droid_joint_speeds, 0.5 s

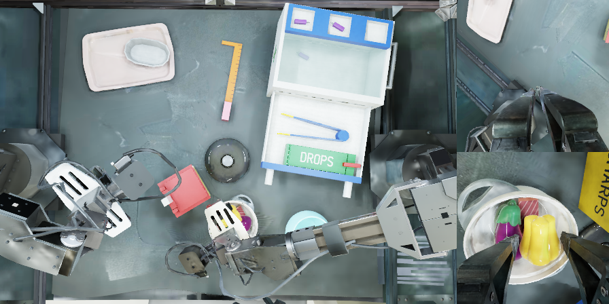R joints 18 26 -1 -11 63 -5, -112 -24 51, 15 7 -99, 86 49 17, 46. L joints -21 -10 20 24 96 -58, -2 220 221, 48 10 -87, -70 -56 -45, 0. Camera 1 -1 861, 6 -3 -100, 0 -100 3

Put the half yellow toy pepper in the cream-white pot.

[0.00, 0.01, -0.01, 0.00, 0.01, 0.00, 0.01, 0.00, 0.00, 0.00, 0.00, 0.00, 0.00, 1.00]
